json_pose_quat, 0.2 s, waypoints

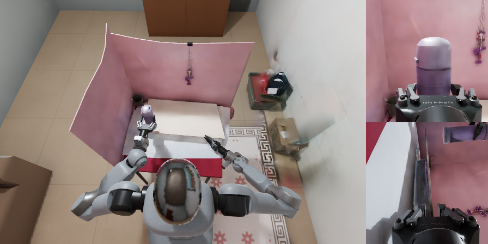R 452 -166 58, 68 73 -3, 6 -1 100, 24. L 504 206 267, 99 -8 -15, -8 -100 0, 69. Camera -84 -18 1294, 47 1 -88, 2 -100 0
{"right": {"position": [0.452, -0.166, 0.058], "rotation": [0.237, 0.281, 0.661, 0.654], "gripper": 0.024}, "left": {"position": [0.504, 0.206, 0.267], "rotation": [0.025, 0.757, -0.032, 0.652], "gripper": 0.069}}

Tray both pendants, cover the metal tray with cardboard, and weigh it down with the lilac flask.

{"right": {"position": [0.434, -0.184, 0.059], "rotation": [0.234, 0.281, 0.663, 0.653]}, "left": {"position": [0.505, 0.205, 0.267], "rotation": [0.030, 0.755, -0.038, 0.654], "gripper": 0.028}}
